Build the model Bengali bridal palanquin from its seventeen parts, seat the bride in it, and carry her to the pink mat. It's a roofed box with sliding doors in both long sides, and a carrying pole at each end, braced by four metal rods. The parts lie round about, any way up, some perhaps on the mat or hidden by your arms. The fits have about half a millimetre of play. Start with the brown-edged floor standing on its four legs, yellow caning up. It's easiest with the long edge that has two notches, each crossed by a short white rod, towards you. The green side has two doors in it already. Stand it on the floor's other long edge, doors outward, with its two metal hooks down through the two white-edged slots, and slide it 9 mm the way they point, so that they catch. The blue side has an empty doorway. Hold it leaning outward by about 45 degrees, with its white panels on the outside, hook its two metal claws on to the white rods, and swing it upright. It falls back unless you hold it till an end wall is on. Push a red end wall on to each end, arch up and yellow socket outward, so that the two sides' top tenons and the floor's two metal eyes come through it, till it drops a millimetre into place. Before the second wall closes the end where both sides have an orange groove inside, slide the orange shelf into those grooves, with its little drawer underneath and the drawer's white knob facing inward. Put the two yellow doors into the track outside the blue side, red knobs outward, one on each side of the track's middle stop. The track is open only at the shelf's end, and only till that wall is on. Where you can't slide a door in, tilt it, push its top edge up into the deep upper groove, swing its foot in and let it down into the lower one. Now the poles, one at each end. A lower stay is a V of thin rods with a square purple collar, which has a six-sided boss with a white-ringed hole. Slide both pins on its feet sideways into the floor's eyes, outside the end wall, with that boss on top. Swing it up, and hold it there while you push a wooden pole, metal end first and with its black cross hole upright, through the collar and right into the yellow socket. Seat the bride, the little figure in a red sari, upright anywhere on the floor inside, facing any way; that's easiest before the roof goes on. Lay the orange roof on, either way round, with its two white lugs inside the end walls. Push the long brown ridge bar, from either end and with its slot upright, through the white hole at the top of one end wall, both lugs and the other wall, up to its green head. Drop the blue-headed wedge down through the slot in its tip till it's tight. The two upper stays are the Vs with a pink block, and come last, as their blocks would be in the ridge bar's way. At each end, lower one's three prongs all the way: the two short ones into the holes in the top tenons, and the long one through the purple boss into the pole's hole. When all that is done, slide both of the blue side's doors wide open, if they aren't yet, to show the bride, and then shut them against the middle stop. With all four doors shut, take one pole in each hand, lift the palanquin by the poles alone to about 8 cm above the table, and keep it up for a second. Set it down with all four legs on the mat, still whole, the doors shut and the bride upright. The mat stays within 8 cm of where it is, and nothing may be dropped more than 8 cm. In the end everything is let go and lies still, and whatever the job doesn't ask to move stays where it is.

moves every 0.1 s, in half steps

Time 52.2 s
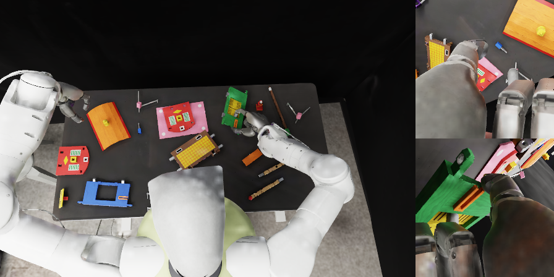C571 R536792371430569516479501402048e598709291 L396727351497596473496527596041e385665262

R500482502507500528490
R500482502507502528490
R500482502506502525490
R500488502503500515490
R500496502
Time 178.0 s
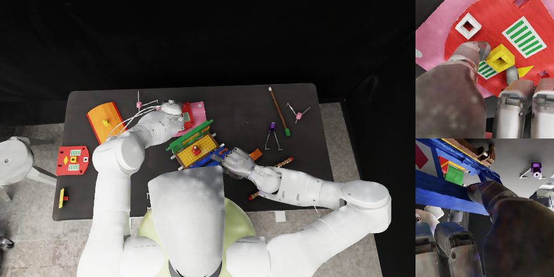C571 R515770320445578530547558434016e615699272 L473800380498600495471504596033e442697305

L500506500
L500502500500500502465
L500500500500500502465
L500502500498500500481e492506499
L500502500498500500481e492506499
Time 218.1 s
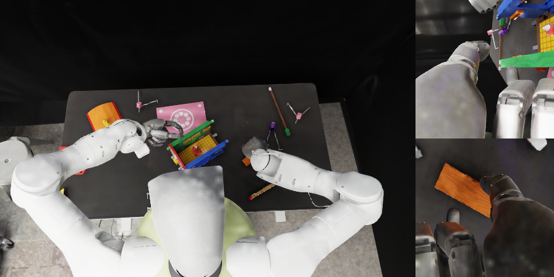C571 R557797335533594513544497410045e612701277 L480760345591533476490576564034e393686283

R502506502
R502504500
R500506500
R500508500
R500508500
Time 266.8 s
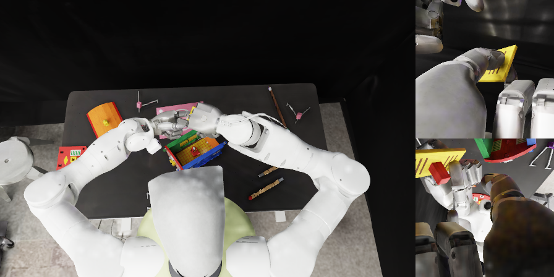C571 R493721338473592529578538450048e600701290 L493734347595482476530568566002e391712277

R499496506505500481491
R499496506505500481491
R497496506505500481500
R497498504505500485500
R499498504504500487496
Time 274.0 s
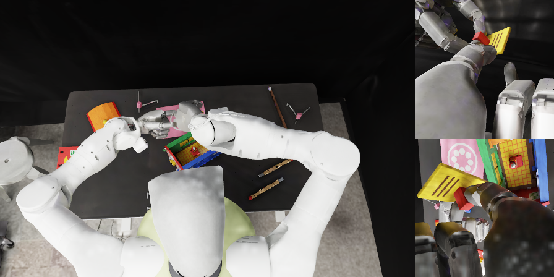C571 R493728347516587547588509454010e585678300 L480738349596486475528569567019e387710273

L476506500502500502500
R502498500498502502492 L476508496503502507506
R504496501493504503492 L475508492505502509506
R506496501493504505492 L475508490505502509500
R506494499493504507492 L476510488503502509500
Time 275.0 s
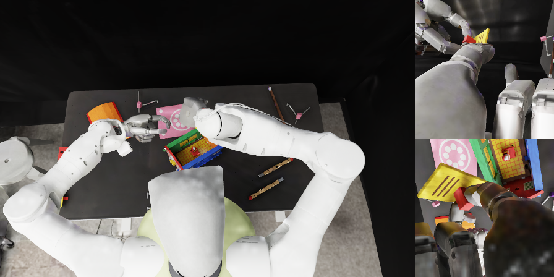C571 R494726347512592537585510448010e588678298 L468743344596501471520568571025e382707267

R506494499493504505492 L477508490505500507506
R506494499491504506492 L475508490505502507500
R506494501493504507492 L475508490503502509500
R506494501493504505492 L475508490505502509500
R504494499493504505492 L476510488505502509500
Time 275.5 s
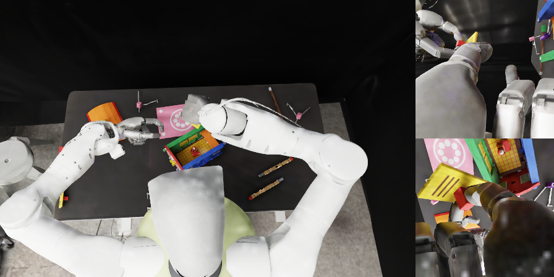C571 R496724347508595531583511445010e589679297 L461745341595510470516566573029e380705263

R504496499493504505492 L475508490505502509500
R506496501493504505492 L479508490503502507500
R506496501493504505492 L479508490503502507506
R506494499493504505492 L475508490505502509506
R506494499491504505492 L475508490505502509500
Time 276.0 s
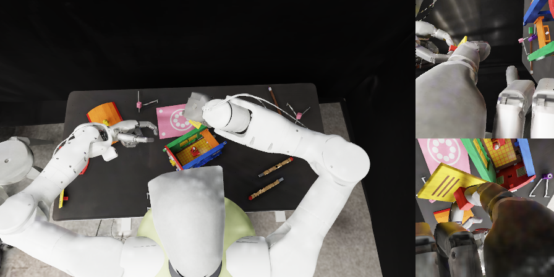C571 R497723347505597524580511442010e591680297 L455748338593518468513565575034e378703259

R506496501491504506492 L475508490505502507500
R506496501493506507492 L475508490505502507500
R506494499493504505492 L476510488505500509500
R506494499493504505492 L478510488505500509500
R504494499493504505492 L479508490505502507500
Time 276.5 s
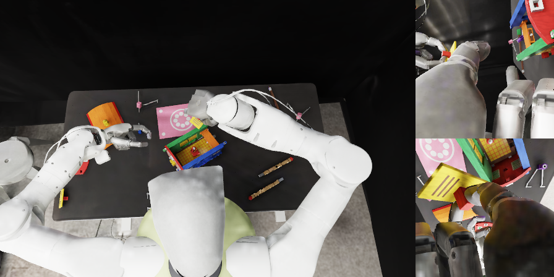C571 R498722346500598518578511438010e592681296 L449750335591527468509562578034e376702255

R506496501493504505492 L477506490503502507506
R506496501493504505492 L475508490503502509506
R506494499493504505492 L475508490505502509500
R506494499491504505492 L477508490505502507500
R506496499491504506492 L475508490505502507500
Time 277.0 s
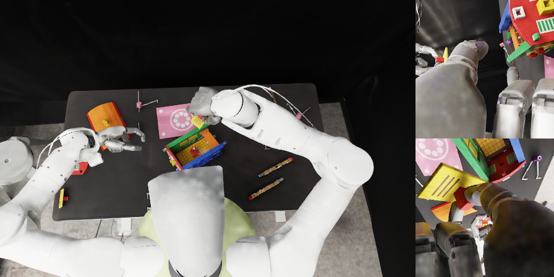C571 R499721346496599511575510435010e594682295 L443753332588534467506560580039e375700252

R504496499493504507492 L476508488505502509500
R504494501493504505492e505494495 L476510488505502509500
R506494501493504505492e503492496 L479508490503502507500
R506494501493504505492 L479508490503502507506
R506494501493504505492 L475508490505502509506
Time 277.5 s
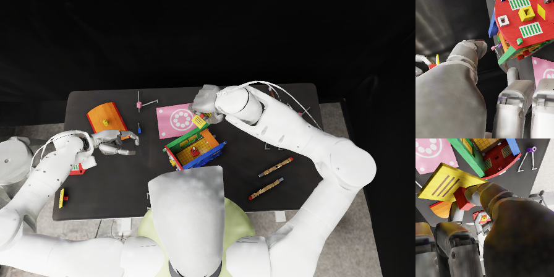C571 R500719346492600505572509432010e595681294 L437755329584542467503558582043e374699248

R504494499493504505492 L475508490505500509500
R506496499493504505492 L477508490505500509500
R506496501493506505492 L476510488505502509500
R506494499491506506492 L476510488505502507500
R506494499493504507492 L475508490503502507500
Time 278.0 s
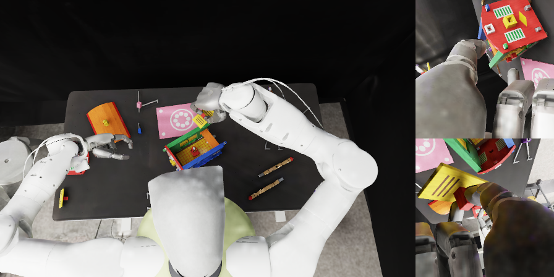C571 R502718346487599499569508428010e596682294 L430758326580550468500555584044e373698244

R506496501493504505492 L479508490503502507500
R504496501493504505492 L479508490505502509506
R506494499493504505492 L477508490505502509506
R506494499493504505492 L475508490505502509500
R506494499493504505492 L475510490505502509500
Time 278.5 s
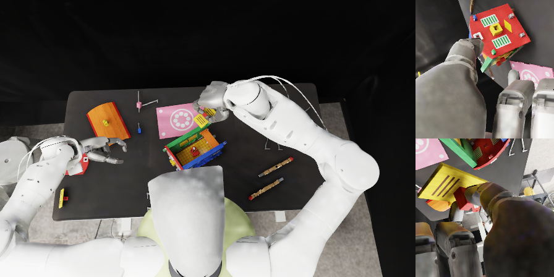C571 R503717346482598493566507426010e597683293 L424761323575558468497551586049e373696241

R506496501491504505492 L475510490505500507500
R506496501491504505492 L476508488505500507500
R504494499493504505492e505492495 L476508488505502509500
R506494499493504505492e505490493 L479508490503502507500
R506494501493504505492 L479508490503502507506
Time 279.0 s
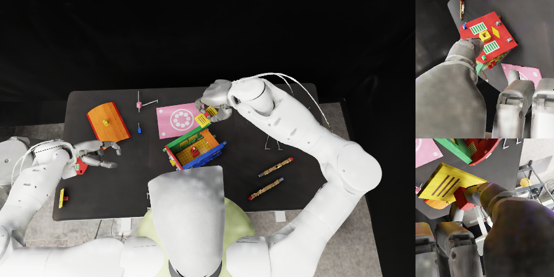C571 R504715346477597487564504423010e598682292 L418763320570564469495548588051e372695238

R506494501493504507492 L477510490505502509506
R506494499493504507492 L475510490505502509500
R504494499493504505492 L476510488505502509500
R504496501493504505492 L476508488505502509500
R506496501493504505492 L477508490505502507500
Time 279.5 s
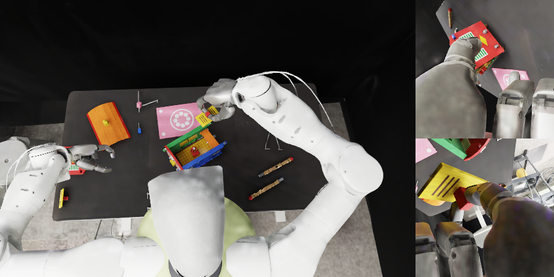C571 R505714346472594482561503421010e599683291 L412766317564571470493544590054e372694234

R506494499493504505492 L477510490505502507500
R506494499493504505492 L477510490503500509500
R506496499493504505492 L477508490503500509506
R506496499493504505492 L477508490505502507506
R506494501491504506493 L476510488505502507500
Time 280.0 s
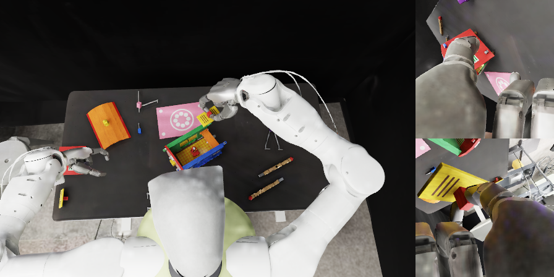C571 R506713346467591477558500419010e601684290 L406768314558576472491540591059e372693231

R506494501491504506493 L476510488505502509500
R506496499493504505493e505490495 L476508488505502509500
R506496499493504505493e505490493 L477508490505502509500
R506492501493504505493 L477510490505502509500
R504494501493504505493 L480510488503502507500
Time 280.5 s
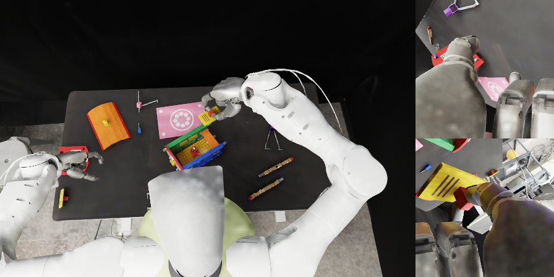C571 R508712345462588472555497417010e602683289 L399771311551582474489536593059e372691228

R504496499493504505493 L478508488503502507506
R506496499493504505493 L475508490505502509506
R506494499493504505493 L475510490505502509500
R506494499493504505493 L478510488505502507500
R506494501493504505493 L476510488505502507500
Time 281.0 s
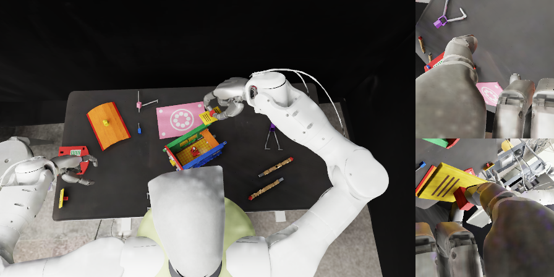C571 R509710345456584468553495415010e603684288 L393773308544587477489531594064e373690226

R506494501491504506493 L476510488503502509500
R506496499491504506493 L478508488503502509500
R506496499493504505493 L479508490505502507500
R506494499493504505493 L477508490505502507506
R506494499493504505493 L476510488505500509506
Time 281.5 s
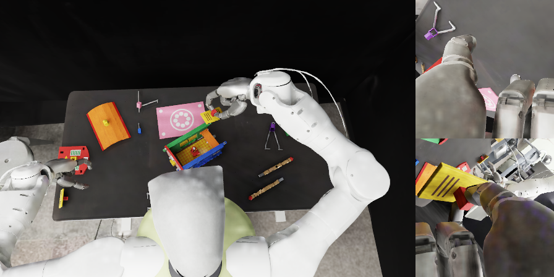C571 R510709345451579464550491414010e604684287 L387776305537591479488527596068e373689223

R506496499493504505493e503492494 L476510488505500509500
R504496501493504505493e503490494 L476510488503502509500
R504492501493504505493 L478508488503502509500
R506494501493504505493 L477508490505502509500
R506496499493504505493 L475510490505502509500
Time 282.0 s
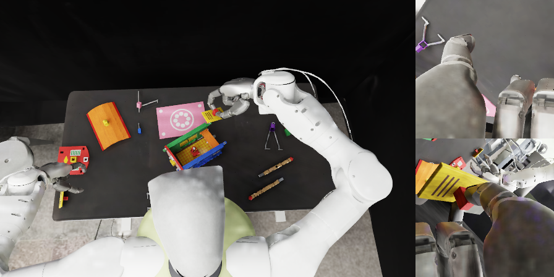C571 R511708345446575461547488413010e605684286 L381778302529594482488522597069e373688221

R506496499493504505493 L477510490503502507500
R506494499493504505493 L478508488503502507507
R506494499493504505493 L478508488505502509507
R506494499493504507493 L476510488505502509500
R506494499491504506493 L476510488505502509500
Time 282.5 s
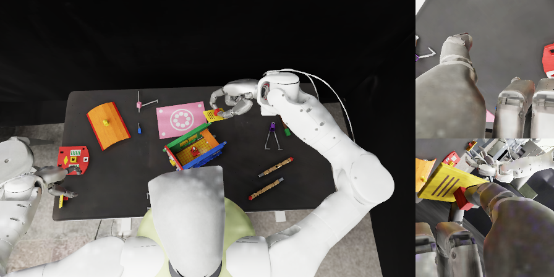C571 R512706345441569458545485412010e606684285 L374781299522597485488518598076e374687219

R506496501491504505493 L476510488505502509500
R506496501493504505493 L476510488505502509500
R506494499493504505493 L476510488505502509500
R504494499493504505493 L479508490503502507500
R504496499493502505493 L479508490503502507506
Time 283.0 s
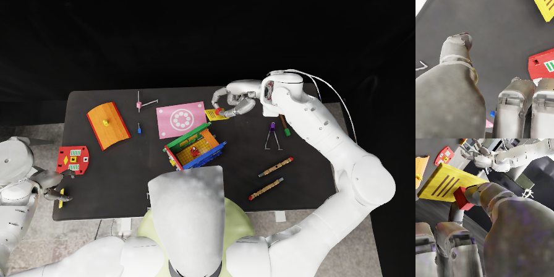C571 R514705345437563456543481412010e607685284 L368783296514598488489513598077e374686218

R506496499493504505493 L477510490505502509506
R506496499493504505493 L476510488505502509500
R504496501493504505493 L476508488505502509500
R504496501493504507493 L476508488503502509500
R506496501493504507493 L476510488503502509500
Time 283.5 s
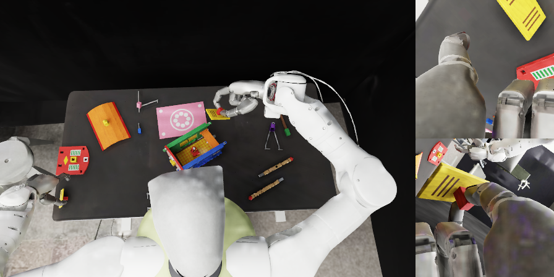C571 R515704345432557454541477412010e608685283 L362786293506600492490509599081e375685217

R506494499491504505493e503492494 L475510490505502509500
R506496499493504505493e503490494 L477508490505500507500
R506494501495504505493 L478508488505500507506
R504494501493504505493 L478510488505502509506
R504496501491504505493 L476510488503502509500
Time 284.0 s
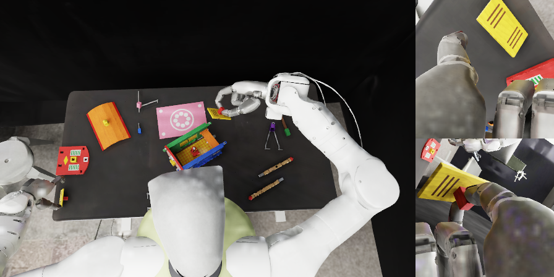C571 R516703344428551453539473412010e609685281 L356788290498600496490504599086e375684216

R506496499493504505493 L476510488503502509500
R506496499493504505493 L477510490505502509500
R504496501493504505493 L477510490505502509500
R504496501493504505493 L476510488505502509500
R506496499493504505493 L478508488503502507500
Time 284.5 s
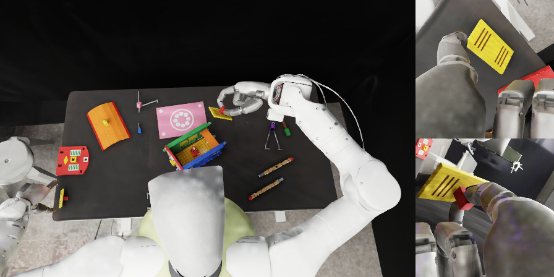C571 R517702344424545452537469412010e610685280 L349791287490599500492500600086e375684216

R511494498484510511493 L489504494
R513492498473514517493
R514496499471516517493
R515496497471516517493
R515498497471516517493
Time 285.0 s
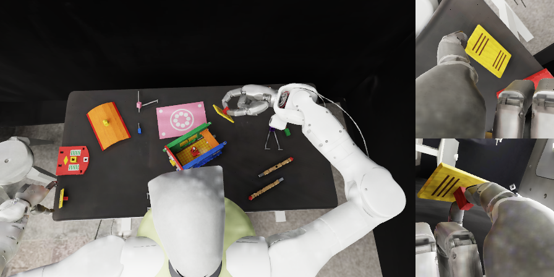C571 R520700343413521455532453418010e613687275 L349791287489599500492499600086e375684216

R515500497471516515493
R513504496471516515493 Le499494508
R511506496469516515493 Le499492508
R511508496469516515493
R511510496469516513493
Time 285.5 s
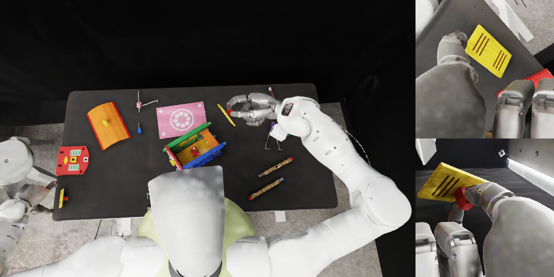C571 R523702342406496466528435429010e617689269 L349791287489599500492499600086e375684217

R509514494469516513493
R509516494469516513493
R507518495469516513493
R507520495467516512493
R507522493468514511493
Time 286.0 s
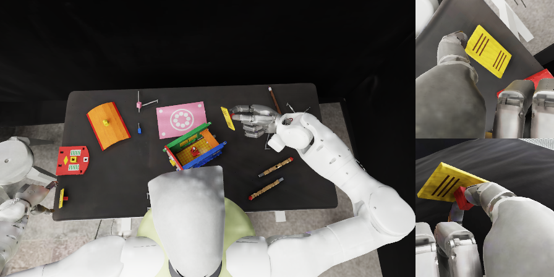C571 R524706341404478484528420447010e620691263 L349791287489599500492499600086e375683217

R505524493468514511493
R503526492470514511493
R503528492470514509493
R503518496479510504493
R501518496481508505493
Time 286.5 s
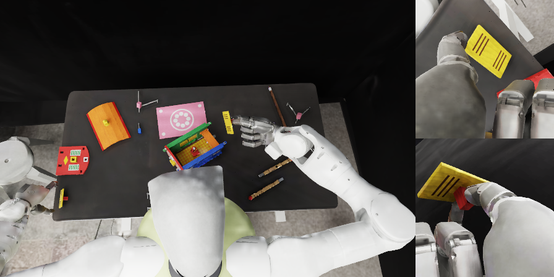C571 R525712339405469502529411465010e621693259 L349791287489599500492499600086e375683217

R501524494477510506493
R503522494479510504493
R501522494481508505493
R499526494479508506493
R501524496477510506493
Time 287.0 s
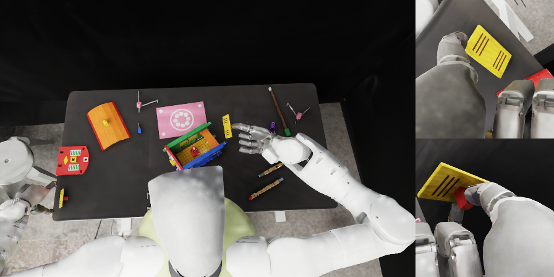C571 R525719338407466516531407481010e622694257 L349791287489599500492499600086e375683217

R501524496479510506493
R499526494479508504493
R499526494477508504493
R501516496487506504493
R500516498487506504493
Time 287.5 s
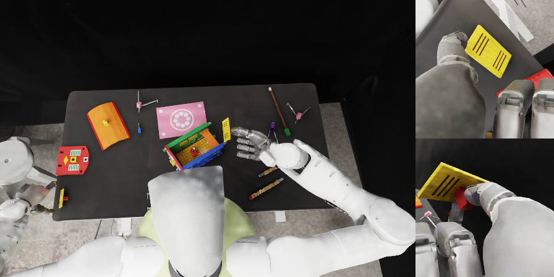C571 R525725336410466529534406495010e622694256 L349791287489599500492499600086e375683217

R499522496481508505493
R499526494477508504493
R501516496485504503493
R501516496487506504493
R499524496481508505493
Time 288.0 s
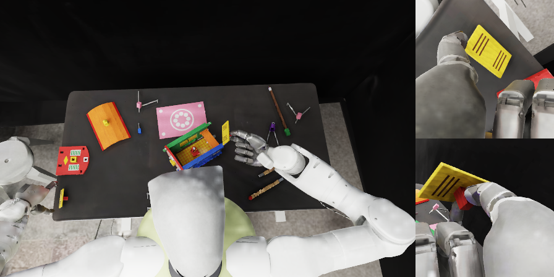C571 R524730335414469540538408509010e622695256 L349791287489599500492499600086e375683217

R499528496477508504493
R499516496487506502493
R501516496487506502493
R501522496481508505493
R499526496477508506493
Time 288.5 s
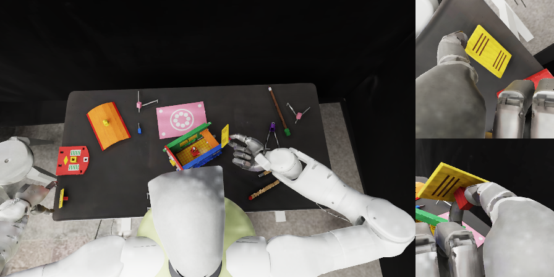C571 R524736334418474550542412521010e622695256 L349791287489599500492499600086e375683217

R498516498485504503493
R499516496487506502493
R499524494481508505493
R499528494479508506493
R500516498487506502493
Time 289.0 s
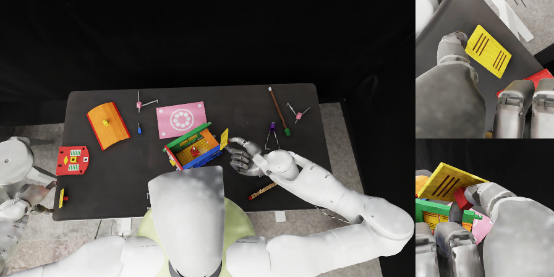C571 R524742333422479559546417532010e622696257 L349791287489599500492499600086e375683217

R500516498486506501493
R499522496479508504493
R499526494479508504493
R499516496487506504493
R498516498487506504493
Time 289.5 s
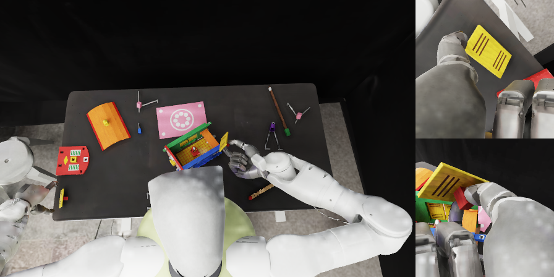C571 R523747332426487566551425541010e621697258 L349791287489599500492499600086e375683217

R499524496481508505493
R499528494477508504493
R500516498487504502493
R500516498487506504493
R499522496481508505493
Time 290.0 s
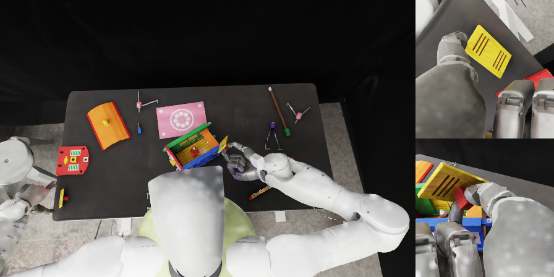C571 R523753331431495572556434550010e621698260 L349791287489599500492499600086e375683217

R499526494477508504493
R499516496485506503493 Le499494508
R498516498487506504493 Le499494508
R499524496481508505493
R499528494479508504493
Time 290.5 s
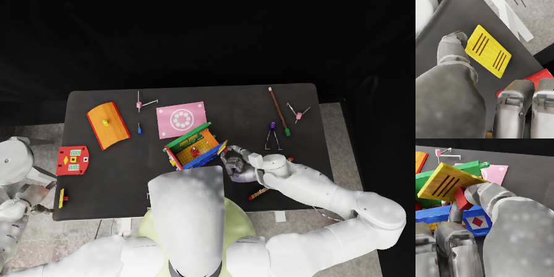C571 R523759330436506576562445556010e620699262 L349791287489599500492499600086e374683218

R500516498487504502493
R500516498486506501493
R499524496479508504493
R499526494479508504493
R499516496487506504493
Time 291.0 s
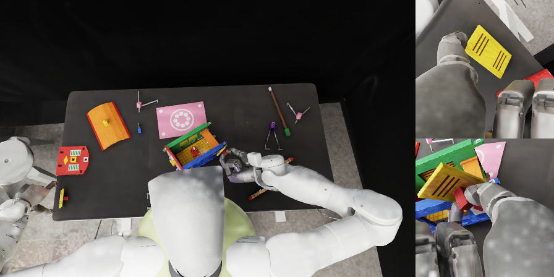C571 R523764328440516578567457560010e619700264 L349791287489599500492500600086e374683218

R498516498487506504493
R498522498481508505493
R499528494477508504493
R501516496487506502493
R500514498487506502493
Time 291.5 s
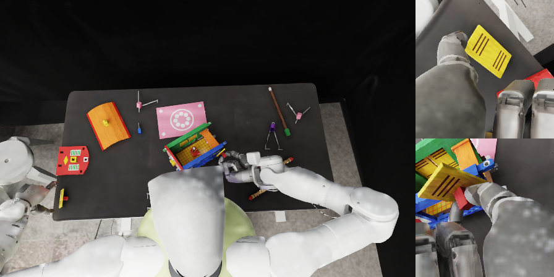C571 R522769327444526579572468562010e618701266 L349791287489599500492499600086e374683218

R498520498483506505493
R499522496483506505493
R499518496485506503493
R499518496486506501493
R498516498487506502493
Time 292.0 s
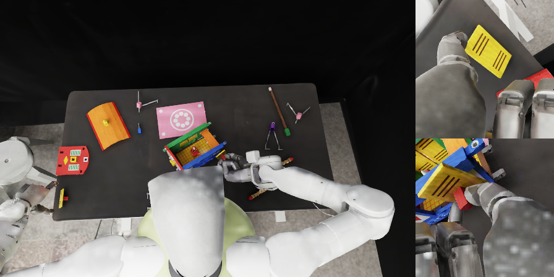C571 R522774326447535577576478562010e617702268 L349791287489599500492499600086e374683218

R500514498489504502493
R500514498489504502493
R498512498489504502493
R500510498489504502493
R500508498493504503493
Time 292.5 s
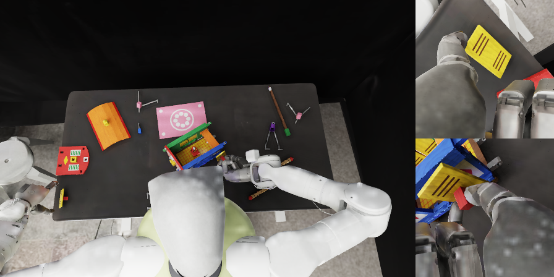C571 R522778326449542575579486560010e616703269 L349791287489599500492499600086e374683218

R500508498494502501493
R500508500494502501493
R500506500494504501493
R500506500493504503493
R500506500
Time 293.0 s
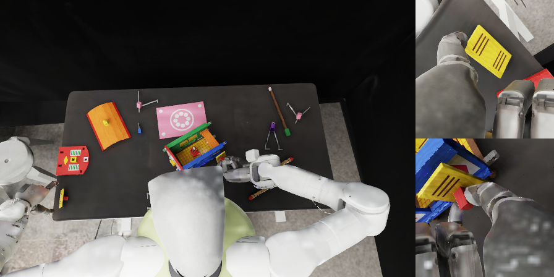C571 R522780325451545574580490559010e616704270 L349791287489599500492499600086e374683218

R498506500496502501493
R500506500494502501493
R500508498494502501493
R500508498494504501493
R500506500494504501493
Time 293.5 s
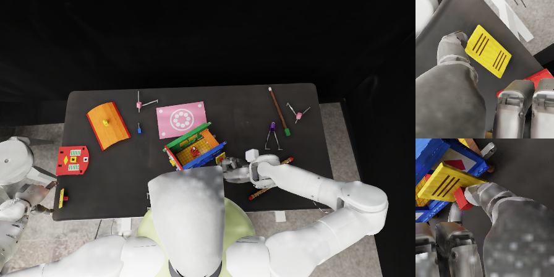C571 R522782325452549573581494558010e615704271 L349791287489599500492499600086e374683218

R500506502496502501493
R500506500496502501493
hold
hold
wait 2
R500502502498500502493
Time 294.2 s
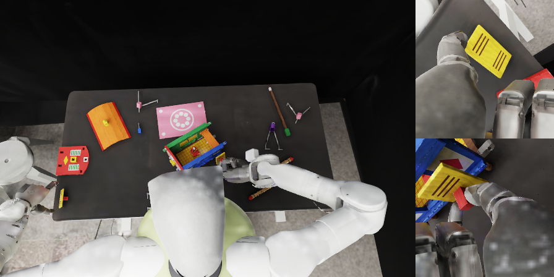C571 R522783325452551572582496557010e615705271 L349791287489599500492499600086e374683218

R497504504496502501493 L500502502
R495504505
R497504508
R497504506498500502493
R497504506496502501493
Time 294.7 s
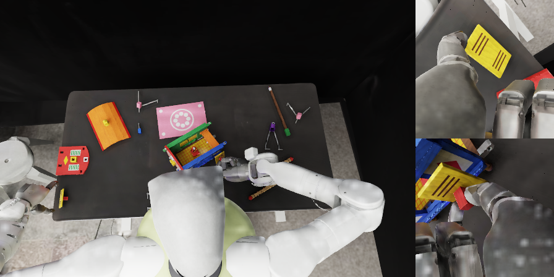C571 R521784326452552571583499556010e614706273 L349791287489599500492499600086e374683219

R495504505 L500502502
R495504505
R497504506498500502493e498514498
R497504506496502501493e499516496
R497506504 L500502502502502500500
